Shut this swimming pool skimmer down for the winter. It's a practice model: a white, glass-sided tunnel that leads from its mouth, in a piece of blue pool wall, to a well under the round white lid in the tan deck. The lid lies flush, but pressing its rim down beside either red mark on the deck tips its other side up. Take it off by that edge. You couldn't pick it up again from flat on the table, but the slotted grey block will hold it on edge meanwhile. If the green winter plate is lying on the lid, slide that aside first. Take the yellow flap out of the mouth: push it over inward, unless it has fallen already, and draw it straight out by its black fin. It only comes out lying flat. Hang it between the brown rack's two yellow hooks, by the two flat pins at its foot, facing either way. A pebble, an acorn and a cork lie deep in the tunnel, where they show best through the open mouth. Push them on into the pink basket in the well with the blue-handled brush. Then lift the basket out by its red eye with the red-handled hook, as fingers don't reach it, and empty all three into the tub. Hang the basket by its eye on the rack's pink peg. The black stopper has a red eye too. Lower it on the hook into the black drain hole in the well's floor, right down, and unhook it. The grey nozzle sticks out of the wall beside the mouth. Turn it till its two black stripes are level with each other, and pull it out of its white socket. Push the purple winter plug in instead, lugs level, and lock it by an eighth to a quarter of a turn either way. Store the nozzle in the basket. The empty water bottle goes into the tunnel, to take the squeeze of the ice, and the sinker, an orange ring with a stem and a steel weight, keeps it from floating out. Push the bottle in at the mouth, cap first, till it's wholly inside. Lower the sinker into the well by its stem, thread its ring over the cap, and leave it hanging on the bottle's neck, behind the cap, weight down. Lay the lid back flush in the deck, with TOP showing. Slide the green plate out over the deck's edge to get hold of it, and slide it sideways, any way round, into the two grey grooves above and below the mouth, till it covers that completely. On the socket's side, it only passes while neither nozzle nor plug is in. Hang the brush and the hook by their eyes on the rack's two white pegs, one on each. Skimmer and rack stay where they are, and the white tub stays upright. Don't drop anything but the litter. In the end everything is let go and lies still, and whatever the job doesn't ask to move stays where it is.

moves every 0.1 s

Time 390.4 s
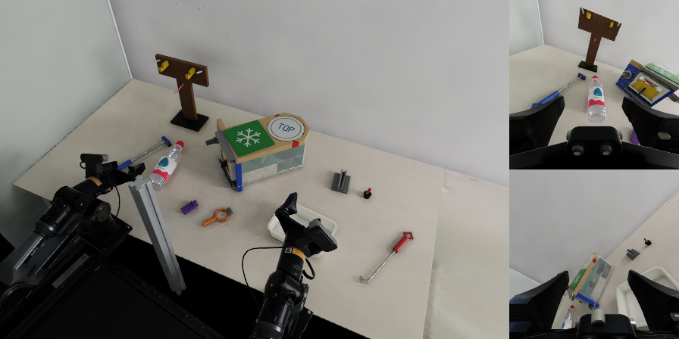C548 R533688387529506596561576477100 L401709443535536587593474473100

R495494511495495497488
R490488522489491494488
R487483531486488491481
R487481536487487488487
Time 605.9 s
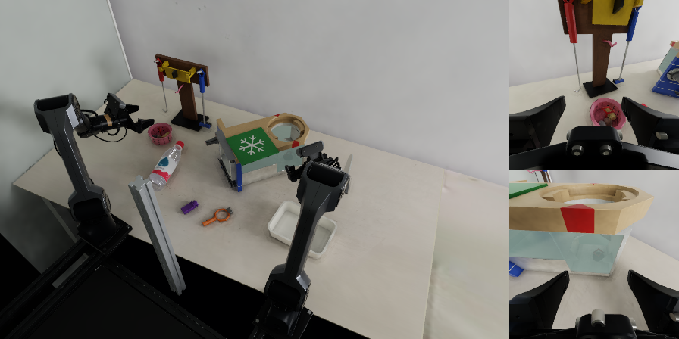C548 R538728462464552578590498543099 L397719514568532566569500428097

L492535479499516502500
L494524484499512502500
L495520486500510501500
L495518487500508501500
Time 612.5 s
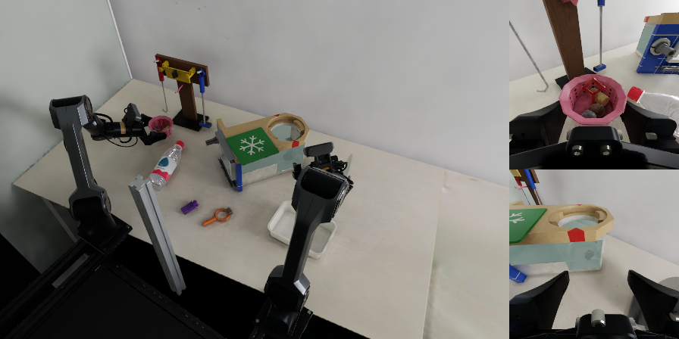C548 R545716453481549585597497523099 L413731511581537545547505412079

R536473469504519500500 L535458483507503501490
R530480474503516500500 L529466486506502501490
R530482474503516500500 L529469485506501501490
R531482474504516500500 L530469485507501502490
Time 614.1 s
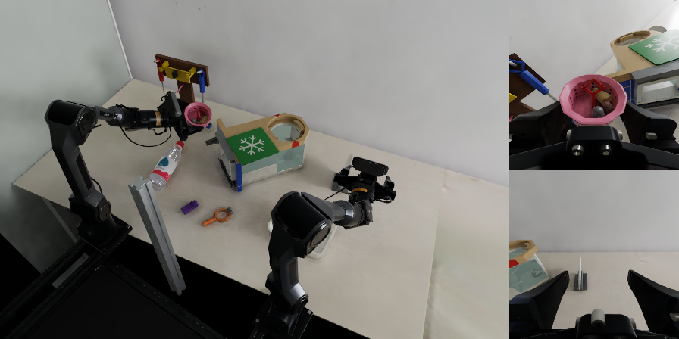C548 R582696423539535585591500458099 L453701491579536549536537415079

R503499494 L528479478507502501490
R501499496 L529479476507502501490
R500499496 L531480475507503502490
R500499497 L529481476507503502490
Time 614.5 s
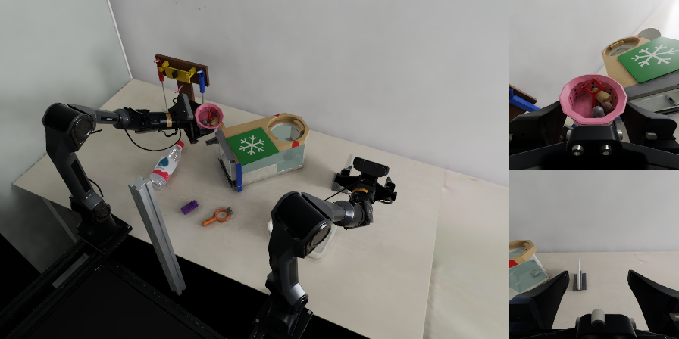C548 R582696423540535585591500458099 L463697484579536550532544416079

R500499497 L529482476507504502490
R500499497 L532481475507504502490
R500499497 L535482470507506501490
R500499497 L534484470507506502490
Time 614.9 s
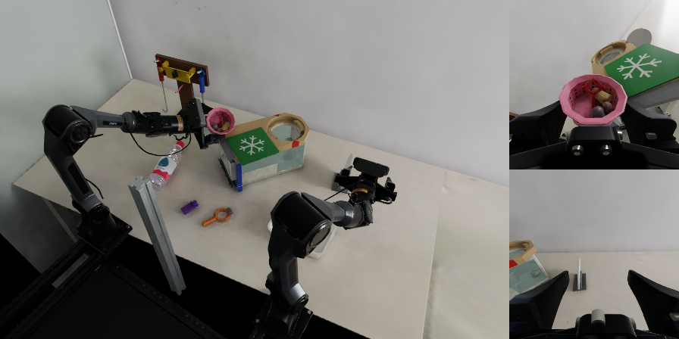C548 R582696423540534585591500458099 L473695476579538548526551418079

R500499497 L532483473507505502490
R501500497 L529483477506505502490
R501500497 L530484475505506502490
R501500497 L531486473505506503490
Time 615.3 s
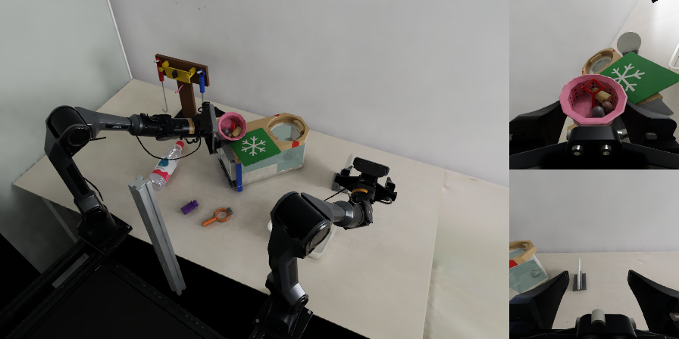C548 R582695423540534585591500458099 L483693468579540546518556419079

R500500498 L529488475505506503490
R500500498 L530491474505506504490
R500499498 L532493473504507504490
R500500498 L530493475503507504490
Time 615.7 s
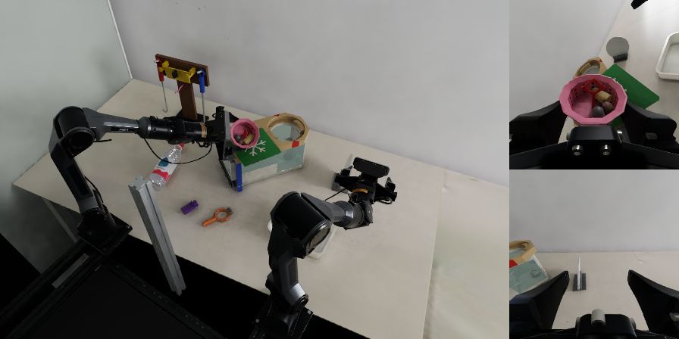C548 R582695423540534585591500457099 L493692459579544542508561421079

R500500498 L530494474503507504490
R500499498 L531495473503508504490
R500499498 L529495475503508504490
R500500498 L531498474503510505490
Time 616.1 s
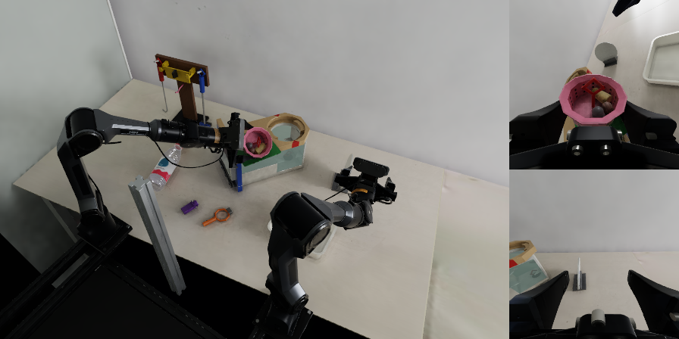C548 R582695423540534585591500457099 L503693450579550537497562422079

R500500498 L532500473502511506490
R500500498 L529500475502511505490
R500500498 L530503474501513505490
R500500498 L531506475501513505490
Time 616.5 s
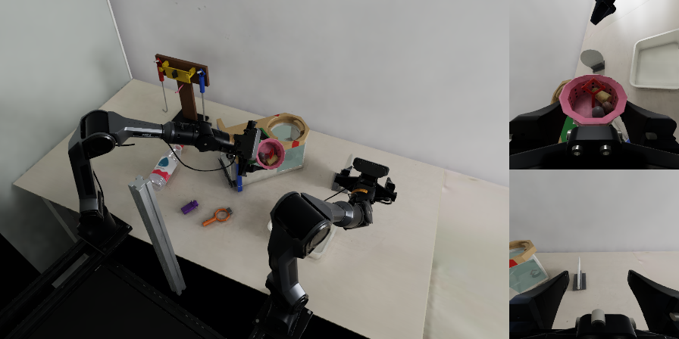C548 R582696423540535585591500457099 L513697441578557526480561424079

R500499498 L529505478501512505490
R501499499 L528508477501513505490
L529510477501515505490
L527509480501514504490
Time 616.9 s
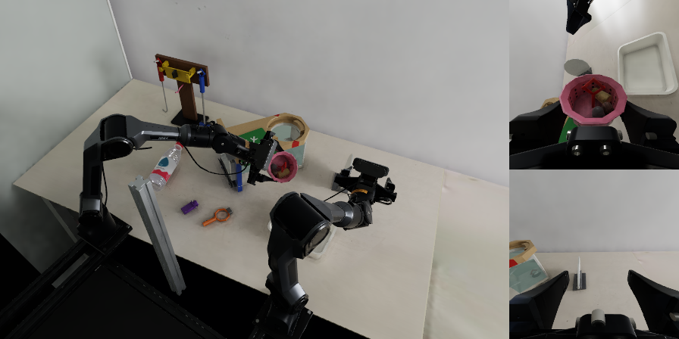C548 R582696422540534585590500457099 L522703433576564513463558428079

L526512480500515503490
L527514480500516503490
L522510484500514502490
L521514482501516502490
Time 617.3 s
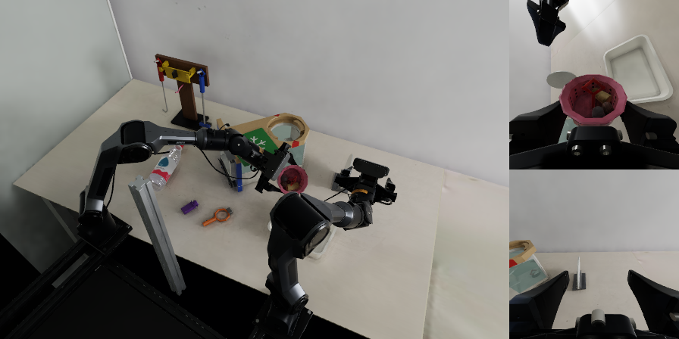C548 R582696422540534585590500457099 L530710427572569499447554434079

L522517481501518502490
L518511485501515501490
L517515483503516501490
L518518482504518501490
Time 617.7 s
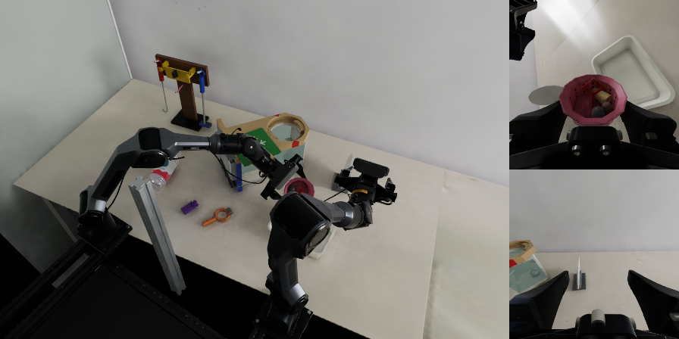C548 R582696422540534585590500457099 L535718421568572485434552446079

L515509485512514500490
L509501488518509499490
L505492493523503497490
L505485497525500495490
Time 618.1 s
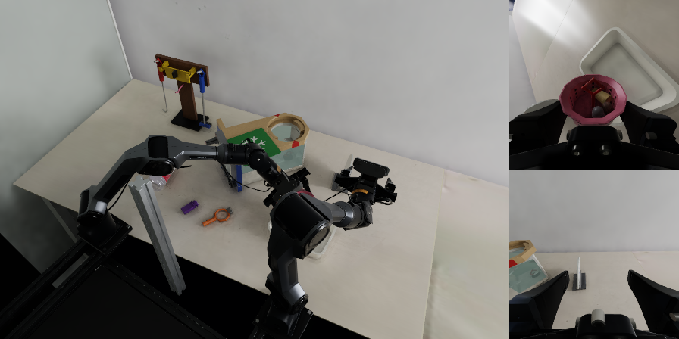C548 R582696422540534585590500457099 L537723416563577490426557465079

L505481500525498494490
L504480500526498494490
L504481499526499494490
L504481497526499494490
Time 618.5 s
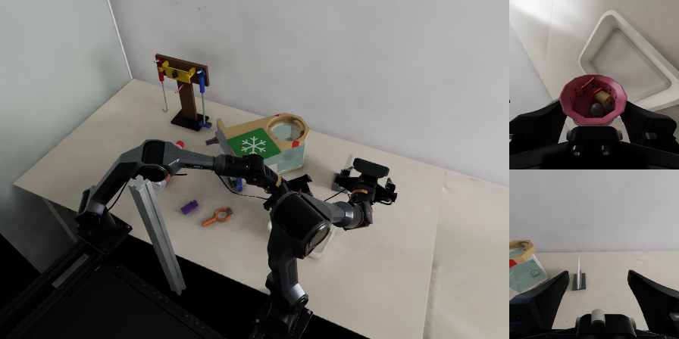C548 R582696422540534585590500457099 L537722414564576512426565483079

L503482496525499494490
L503483495525500494490
L503483494525500494490
L503483493525500495490
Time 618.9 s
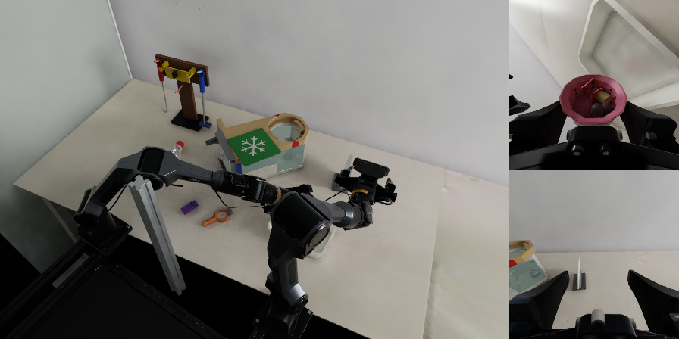C548 R582696422540534585590500457099 L538720412566568532428569502079

L502485493525500496490
L501489493526500497490
L500493494526500497490
L500494494526500498490
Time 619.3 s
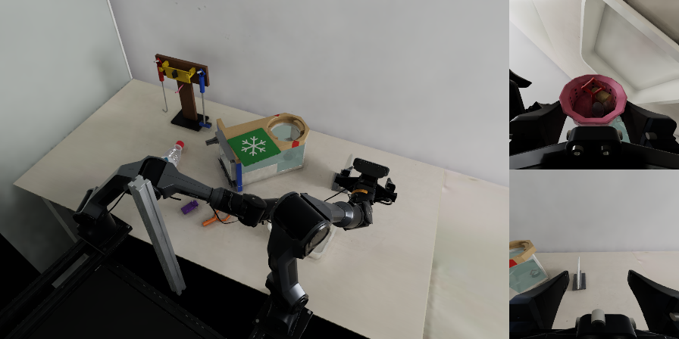C548 R582696422540534585590500457099 L538718409568555549430568522079

L500494493524500498490
L500493494523499498490
L501492496518499497490
L502491495517500496490
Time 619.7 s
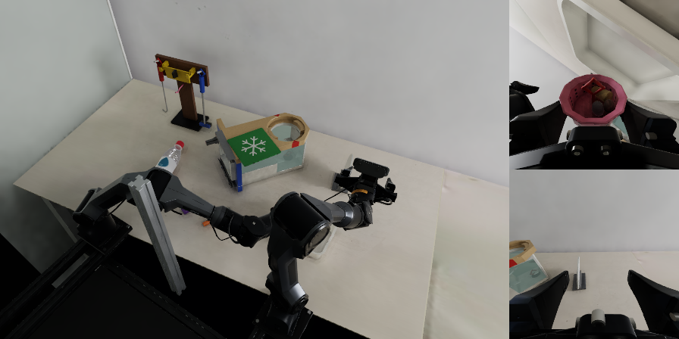C548 R582696422540534585590500457099 L537719406568543560429560537079

L502489495518500496490
L502488495517500496490
L502488496512500497490
L503488498506501497490
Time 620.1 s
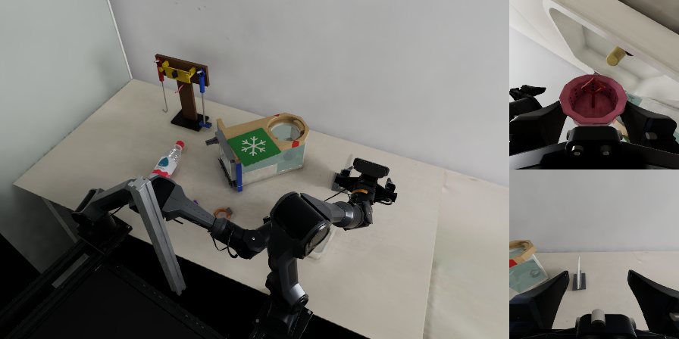C548 R582696422540534585590500457099 L537719405568533566430554546079

L503488500503501497490
L503489501502501497490
L503489501502500497490
L502490501502500498490
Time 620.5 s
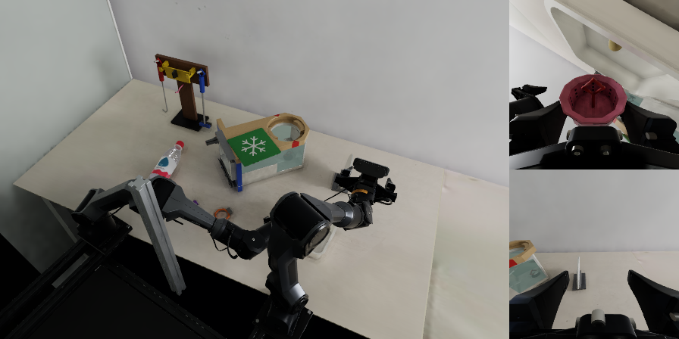C548 R582696422540534585590500457099 L538719405568532566430554546079

L502490501
L502490501
L502491501
L502491501
L502491501
L502491501
L501492501
L501492501
L501492501
L501492501
L501492501
L501492501
L501492501
L501493500
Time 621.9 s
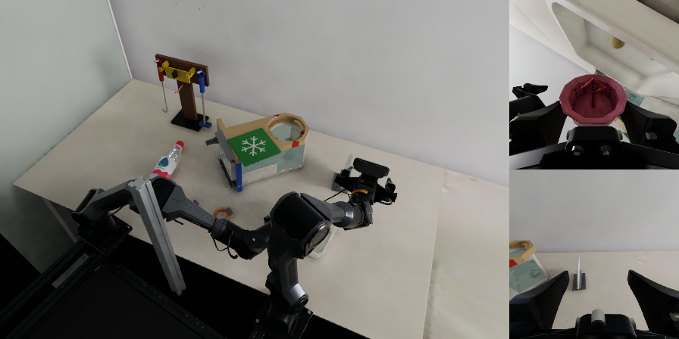C548 R582696422540534585590500457099 L538718405569531566430554547079

L501495500
L501495500
L501495500
L501495500
L501495500
L501495500
L501495500
L501496500
L500497500
L500497500
L500498500
L500498500
L500498500
L500498500
L500498500
L500498500
L500498500
hold
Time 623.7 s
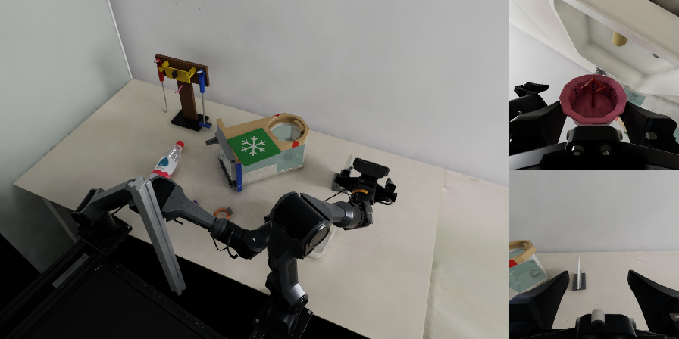C548 R582696422540534585590500457099 L538717405569530566431554548079

hold
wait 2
L496484506498499499490
L492467512496497498490
L483460522489494495490
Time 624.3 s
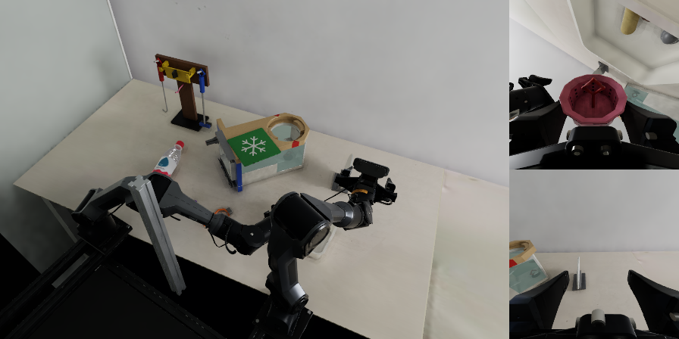C548 R582696422540534585590500457099 L537709406569529566432557546079

L475463532484491493490
L471476537482489492490
L472487535481490492490
L478496525484493494490
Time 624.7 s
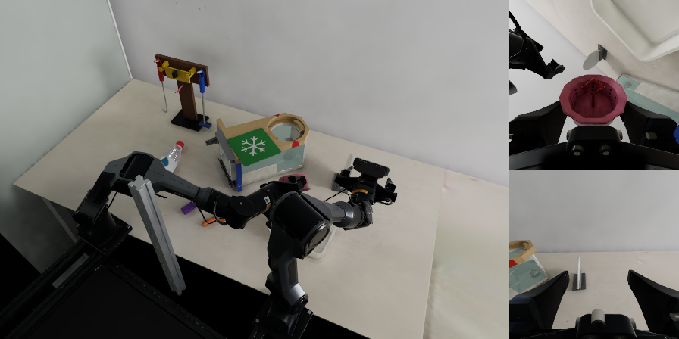C548 R582696422540534585590500457099 L528697417564533569434570527079

L479499523484493494490
L477498525484492493490
L480499522485493493490
L478499524485493492490
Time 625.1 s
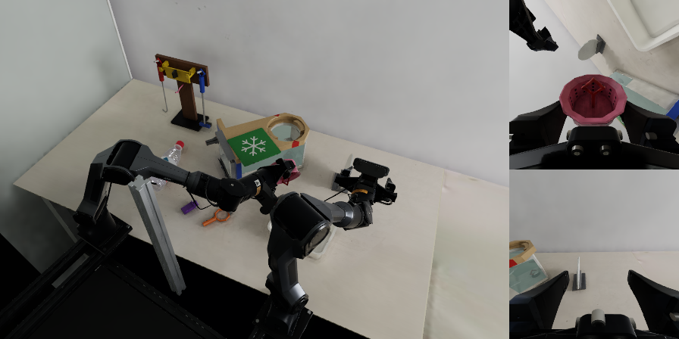C548 R582696422540534585590500457099 L521693426561538570439578511079

L475499525484493492490
L479501521485494493490
L477501522485493492490
L475502524484492491490
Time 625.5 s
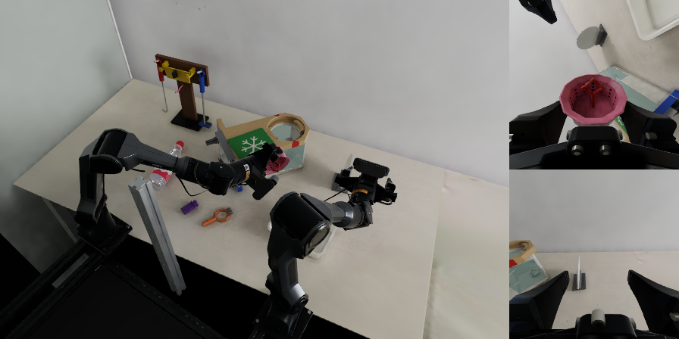C548 R582696422540534585590500457099 L513690434558542570446584495079

L478504520486494492490
L477503522485493492490
L474503523484492491490
L478504519485493492490
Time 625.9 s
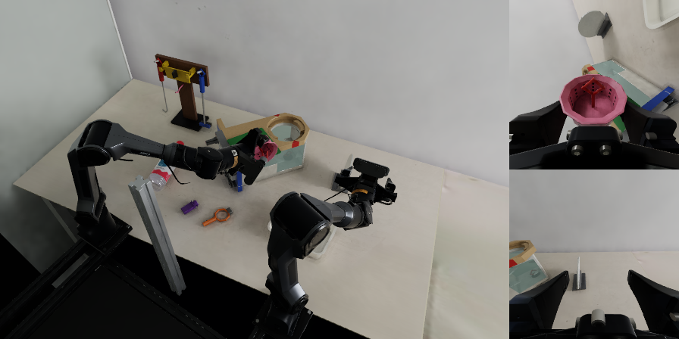C548 R582696422540534585590500457099 L504688443556545570456587478079

L476505521485493491490
L474506522484493490490
L478507518486494491490
L477507519486493490490
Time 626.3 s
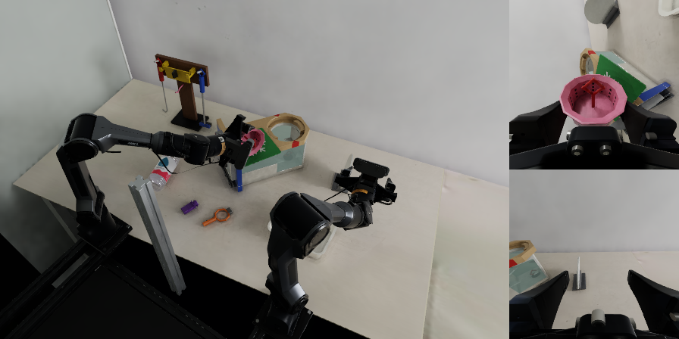C548 R582696422540534585590500457099 L494687451554549569468587464079

L475507521485492489490
L478507517486493490490
L476507519486493490490
L474508520485492489490
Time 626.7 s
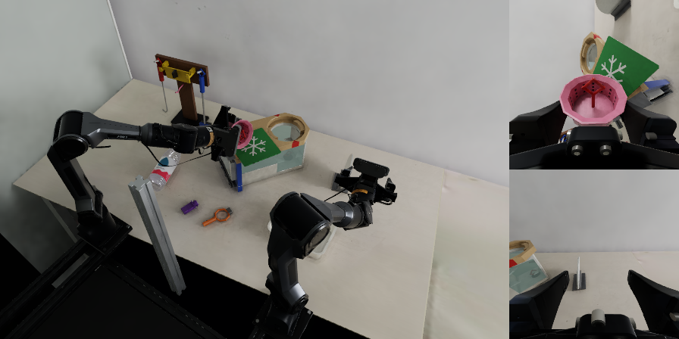C548 R582696422540534585590500457099 L485687459552551568481585451079

L479509516487493490490
L477509517487492489490
L474509519486492487490
L479509515487493488490
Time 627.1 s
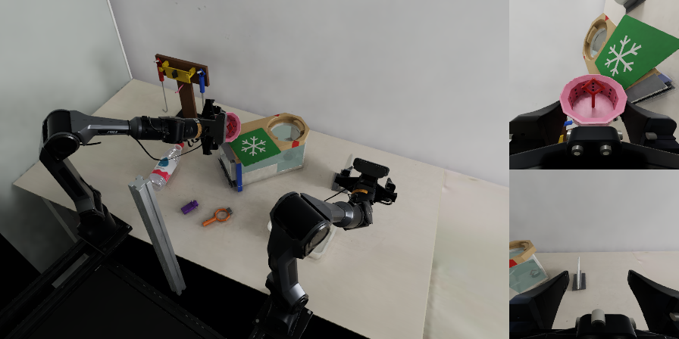C548 R582696422540534585590500457099 L475688466551553568496580440079

L477509516487492487490
L474510518487491486490
L480509513488493488490
L478510515488492487490
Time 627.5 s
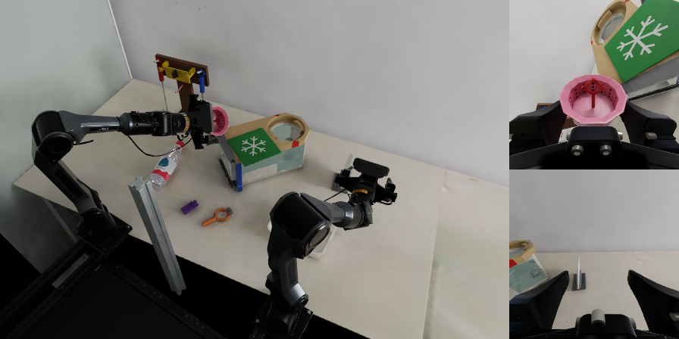C548 R582696422540534585590500457099 L466689473549554568512573433079

L475510517488491485490
L481509513490493487490
L479510514490491486490
L476511516489490484490
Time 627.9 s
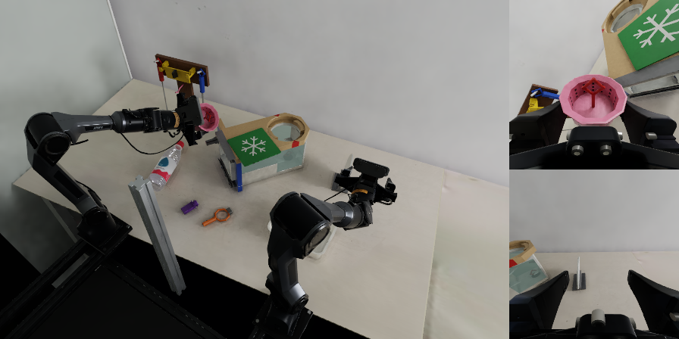C548 R582696422540534585590500457099 L457692479548555568527565429079

L483509512491492486490
L480510514491491485490
L477511516491489483490
L483509512492492485490
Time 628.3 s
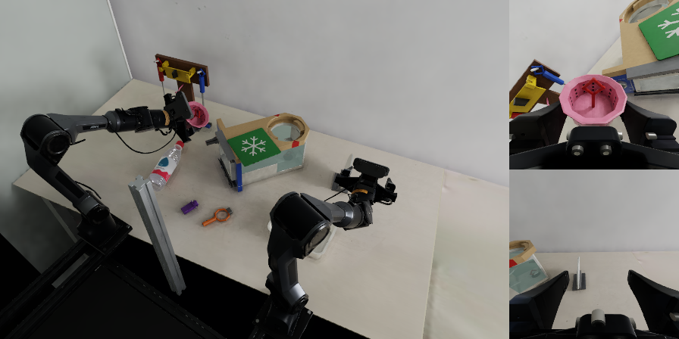C548 R582696422540534585590500457099 L448695484547554570544554428079

L481510513492490484490
L477512516492488483490
L483510512493491486490
L481512514493489485490
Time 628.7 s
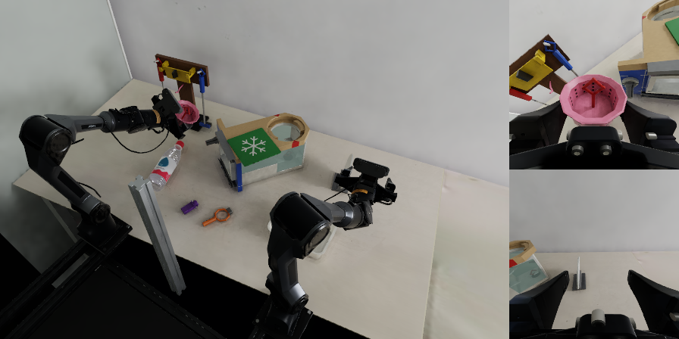C548 R582696422540534585590500457099 L439697489545553572559543432079

L478516517493488483490
L484514514494491486490
L481516516494489486490
L478517519494487484490
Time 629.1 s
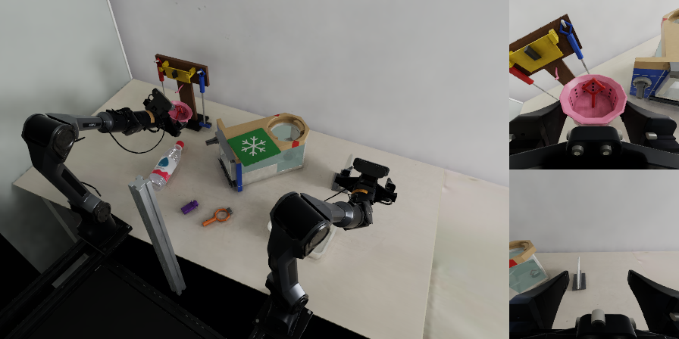C548 R582696422540534585590500457099 L432701494543551575572531438079

L474520523494484481490
L471521526494483480490
L474519531495483480490
L478516533496484481490
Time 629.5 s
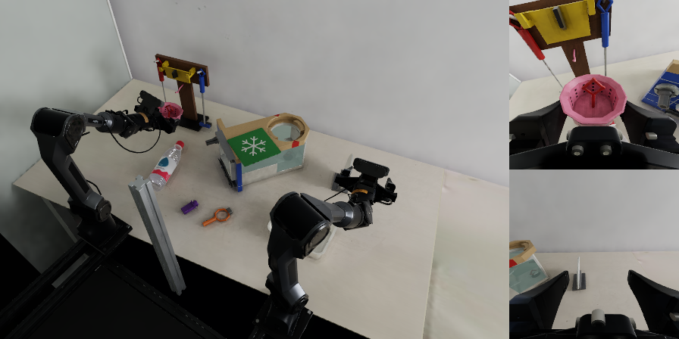C548 R582696422540534585590500457099 L423708501537550578586513451079

L486511527497487485490
L495504528499491488490
L501500528501494491490
L504499527501495493490
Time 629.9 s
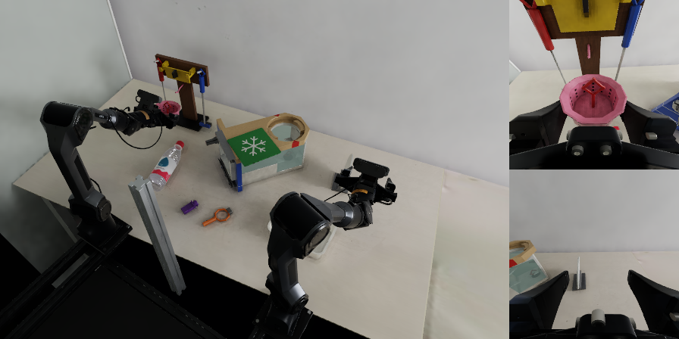C548 R582696422540534585590500457099 L421711509534549580591504459079

L503499520501496494490
L504499516501497495490
L504501514500498496490
L504501513500499497490
